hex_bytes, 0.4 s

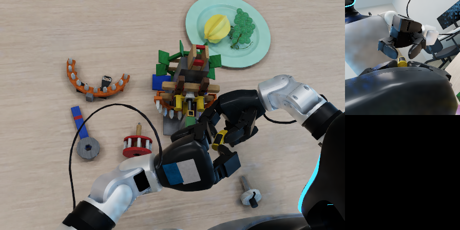R 197 559 220, -51 -30 -81, -80 52 30, 14, tips -33 75 131, -33 95 124, -59 42 53. L 174 538 197, 58 59 56, 80 -52 -29, 20, tips 24 70 118, 25 97 120, 54 44 49. Camera 728, 17 89 42, 98 -19 0

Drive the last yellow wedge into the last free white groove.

800800800800800800FFF80080080080080080080080080080A80388D80B7FC804B99800800800800800800800800800
